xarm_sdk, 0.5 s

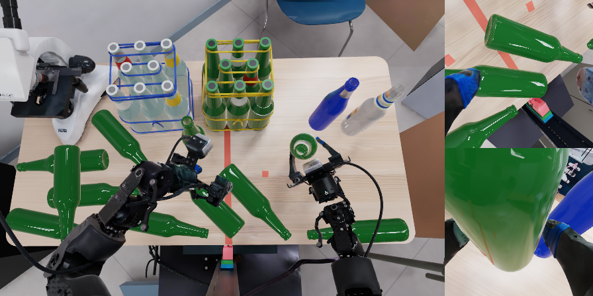R 347 -211 124, 94 28 -21, 34 -85 39, 66. L 254 31 187, 12 -54 -83, -48 -77 42, 91. Camera 155 -4 873, 25 2 -97, -1 -100 -2
right.set_servo_cartesian([347.4, -211.4, 123.8, 118.4, -63.6, 80.7])
right.set_gripper_position(602)
left.set_servo_cartesian([253.8, 30.9, 186.8, 153.1, -20.7, -22.2])
left.set_gripper_position(837)

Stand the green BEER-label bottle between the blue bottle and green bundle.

right.set_servo_cartesian([419.7, -198.2, 109.6, 161.1, -69.6, 29.1])
right.set_gripper_position(224)
left.set_servo_cartesian([262.9, 103.4, 162.6, 171.8, -25.1, -39.2])
left.set_gripper_position(848)
